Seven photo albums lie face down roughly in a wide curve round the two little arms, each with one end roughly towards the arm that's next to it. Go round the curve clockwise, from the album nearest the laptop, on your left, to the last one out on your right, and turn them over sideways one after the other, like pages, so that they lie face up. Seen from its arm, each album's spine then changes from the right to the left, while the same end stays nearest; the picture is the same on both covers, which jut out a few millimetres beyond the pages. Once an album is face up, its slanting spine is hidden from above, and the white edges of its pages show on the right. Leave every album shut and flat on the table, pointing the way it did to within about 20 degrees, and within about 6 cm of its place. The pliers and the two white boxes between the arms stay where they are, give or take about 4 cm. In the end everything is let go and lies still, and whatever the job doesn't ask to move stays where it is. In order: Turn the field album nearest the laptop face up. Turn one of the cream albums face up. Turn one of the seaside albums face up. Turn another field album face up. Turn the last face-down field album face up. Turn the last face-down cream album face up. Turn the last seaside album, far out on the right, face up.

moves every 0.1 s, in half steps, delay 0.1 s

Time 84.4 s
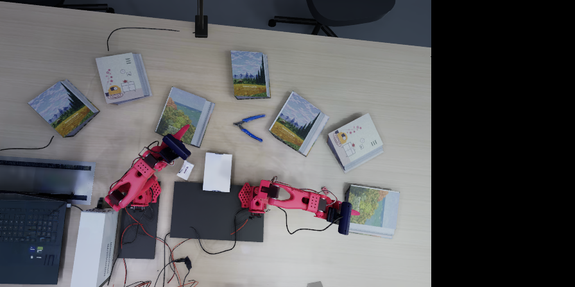C580 R608710233564575483425566509069 L485711292543575551459566437069

hold
hold
hold
hold
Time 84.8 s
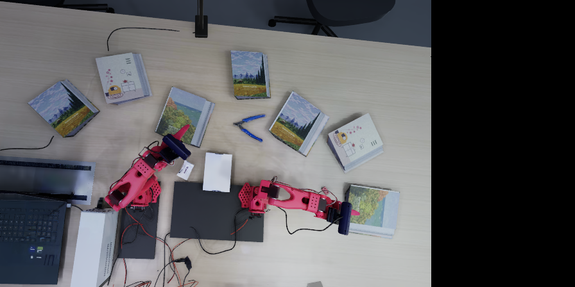C580 R608710233564575483425566509069 L485711292543575551459566437069

hold
hold
hold
hold
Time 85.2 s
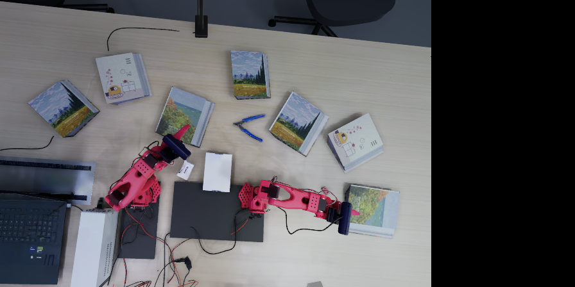C580 R608710233564575483425566509069 L485711292543575551459566437069

done
